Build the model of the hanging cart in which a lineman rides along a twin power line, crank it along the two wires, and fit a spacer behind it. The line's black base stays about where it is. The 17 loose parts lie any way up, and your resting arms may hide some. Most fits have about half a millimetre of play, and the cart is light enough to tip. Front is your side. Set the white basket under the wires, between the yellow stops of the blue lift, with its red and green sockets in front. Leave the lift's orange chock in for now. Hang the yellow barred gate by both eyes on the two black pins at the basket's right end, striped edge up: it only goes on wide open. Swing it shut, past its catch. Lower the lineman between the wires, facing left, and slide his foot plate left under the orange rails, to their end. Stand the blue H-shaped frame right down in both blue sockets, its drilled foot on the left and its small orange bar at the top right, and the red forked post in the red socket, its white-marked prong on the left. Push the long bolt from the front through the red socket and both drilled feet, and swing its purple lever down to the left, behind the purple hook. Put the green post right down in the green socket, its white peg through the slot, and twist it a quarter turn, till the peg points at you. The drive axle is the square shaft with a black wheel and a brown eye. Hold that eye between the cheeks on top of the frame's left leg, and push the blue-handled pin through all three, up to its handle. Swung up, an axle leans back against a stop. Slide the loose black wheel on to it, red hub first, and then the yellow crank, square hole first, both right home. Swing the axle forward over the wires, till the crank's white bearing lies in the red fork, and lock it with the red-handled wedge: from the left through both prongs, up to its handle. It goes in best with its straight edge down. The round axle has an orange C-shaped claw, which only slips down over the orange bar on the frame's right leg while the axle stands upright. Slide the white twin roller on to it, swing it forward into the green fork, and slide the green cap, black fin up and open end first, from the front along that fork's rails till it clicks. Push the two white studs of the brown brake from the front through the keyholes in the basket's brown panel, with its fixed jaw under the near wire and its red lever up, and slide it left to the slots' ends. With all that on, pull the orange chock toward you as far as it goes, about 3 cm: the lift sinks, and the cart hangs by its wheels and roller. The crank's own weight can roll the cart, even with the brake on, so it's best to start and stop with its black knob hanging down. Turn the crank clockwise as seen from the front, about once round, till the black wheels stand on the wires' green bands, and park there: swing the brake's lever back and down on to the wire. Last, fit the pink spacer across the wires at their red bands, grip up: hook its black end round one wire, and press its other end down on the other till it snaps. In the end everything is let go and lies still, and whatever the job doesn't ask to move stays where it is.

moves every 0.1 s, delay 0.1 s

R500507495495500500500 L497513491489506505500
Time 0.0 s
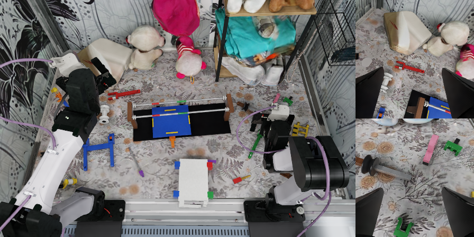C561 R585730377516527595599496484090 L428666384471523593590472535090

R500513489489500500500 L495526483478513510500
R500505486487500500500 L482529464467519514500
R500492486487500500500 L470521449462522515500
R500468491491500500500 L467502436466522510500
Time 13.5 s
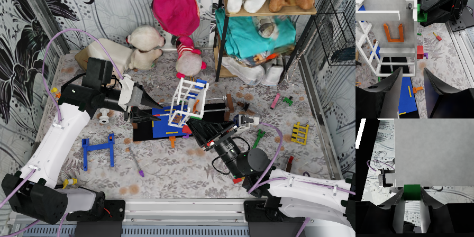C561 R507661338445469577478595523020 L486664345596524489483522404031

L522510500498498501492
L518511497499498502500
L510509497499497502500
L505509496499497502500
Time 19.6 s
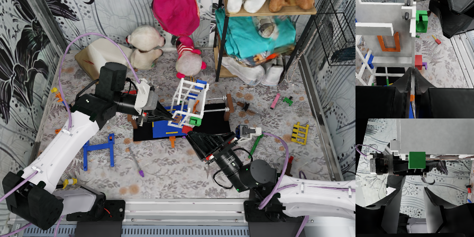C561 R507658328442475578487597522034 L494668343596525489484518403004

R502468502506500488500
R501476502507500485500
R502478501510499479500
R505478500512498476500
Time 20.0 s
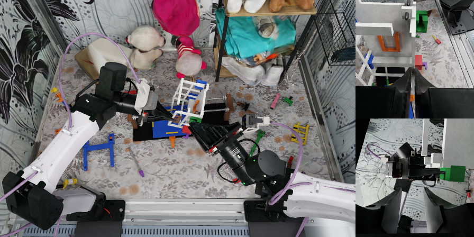C561 R508651329441475577496596527034 L494668343596525489484518403004

R509478499515498473510
R513480498516497471510
R515489499516497469518
R516495500516497468511
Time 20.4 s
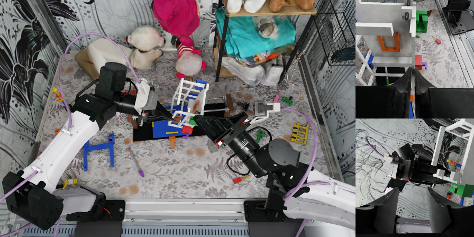C561 R512644331437479575517590540045 L494668343596525489484518403004

R517505498517495466518
R518511496517492464511
R524517495519490460518
R528521495521488458511
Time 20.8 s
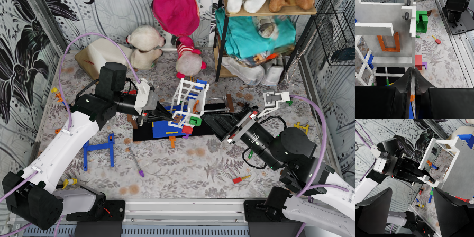C561 R519645333432489572544573552065 L494668343596525489484518403004

R530523496522487460518
R529525496522485463511
R527524497522484467512 L498511498492493511497
R525521497522483471505 L495523497484485521497
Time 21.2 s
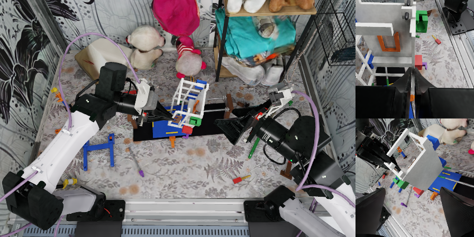C561 R532654337429504570565542563085 L494668343596525489484518403004

R524523499521483474500 L496532486479479536497
R524529502520483477500 L494540476475475547497
R524534505515486481500 L491546472480477555497
R523535507512489485500 L485551473485479559497
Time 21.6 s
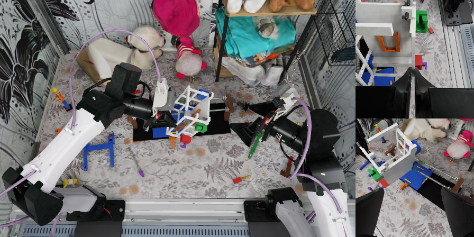C561 R543662341427511568569511572089 L498672338587548493492500400004

R517526507507494491500 L476561487493482561497
R514519508503498495500 L470567498498485563497
R507510505 L466571514505488561497
R503503503 L466570525510492559497
